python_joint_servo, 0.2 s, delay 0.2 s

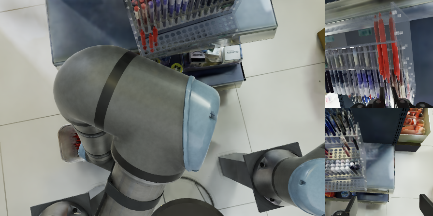R joints -72 -54 -112 -76 81 15, 381 -359 948, 47 0 -88, 3 -100 2, 88. L joints -128 -147 -142 111 109 -172, 355 -23 674, 95 -31 3, 30 94 14, 12. Camera 157 -3 1292, 14 -4 -99, -23 -97 0
right.servo_j([-1.249, -0.950, -1.963, -1.334, 1.421, 0.254])
right.gripper.move(0.088)
left.servo_j([-2.227, -2.565, -2.471, 1.932, 1.904, -2.995])
left.gripper.move(0.012)

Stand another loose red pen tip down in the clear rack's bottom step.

left.servo_j([-2.116, -2.344, -2.691, 1.442, 1.669, -2.731])
